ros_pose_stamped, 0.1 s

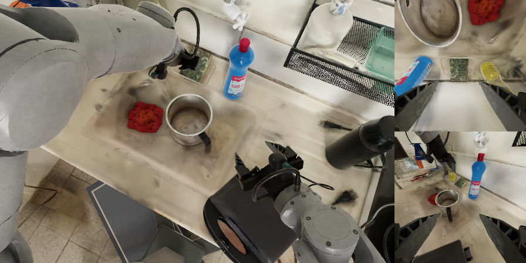R 407 -81 287, 56 63 -54, 75 -67 -1, 78. L 578 207 261, 47 1 -88, -1 100 1, 82. Camera 191 -45 867, 32 17 -93, 47 -89 0
right_pose: {position: {x: 0.4074, y: -0.0806, z: 0.2873}, orientation: {x: -0.802, y: -0.358, z: -0.435, w: 0.198}}
right_gripper: {position: 0.0781}
left_pose: {position: {x: 0.5781, y: 0.2070, z: 0.2607}, orientation: {x: -0.005, y: 0.970, z: 0.004, w: 0.242}}
left_gripper: {position: 0.0815}

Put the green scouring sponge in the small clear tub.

finished: true
